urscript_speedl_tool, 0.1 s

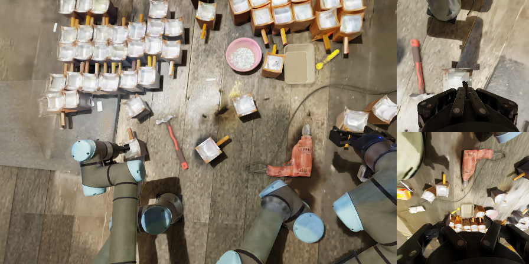R 371 769 70, 2 88 47, -100 1 3, 87. L -492 1037 2, 0 100 0, -96 0 -30, 0. Camera 1180, -13 99 8, 99 13 0

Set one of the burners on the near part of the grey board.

speedl(in_tool([0.000, 0.000, 0.000, 0.00, 0.00, 0.00]), a=5) # right
rq_move(2) # right
speedl(in_tool([0.000, 0.000, 0.000, 0.00, 0.00, 0.00]), a=5) # left
rq_move(153) # left
